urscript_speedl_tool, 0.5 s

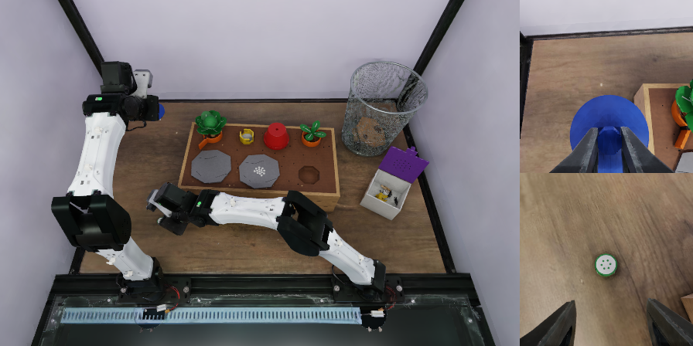R -277 860 375, -59 77 24, 35 -2 94, 47. L -317 650 625, 4 72 69, 100 0 -6, 15. Camera 938, 0 85 53, 100 0 0

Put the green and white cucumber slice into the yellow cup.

speedl(in_tool([-0.001, 0.002, 0.028, 0.02, 0.00, -0.02]), a=5) # right
rq_move(130) # right
speedl(in_tool([0.000, 0.000, 0.000, 0.00, 0.00, 0.00]), a=5) # left
rq_move(255) # left
